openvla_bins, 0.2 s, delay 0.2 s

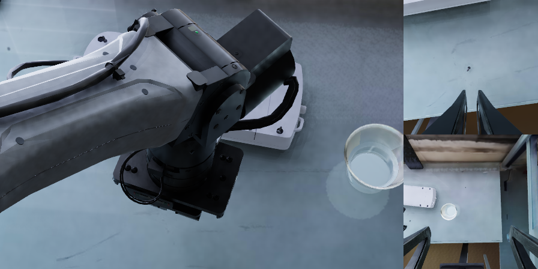R 281 -68 489, 1 -8 100, 100 7 0, 98. L -26 64 704, -7 44 89, 95 31 -8, 16. Camera 719, 3 -41 -91

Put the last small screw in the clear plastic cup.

128 128 128 128 128 128 255 127 129 132 127 133 140 44
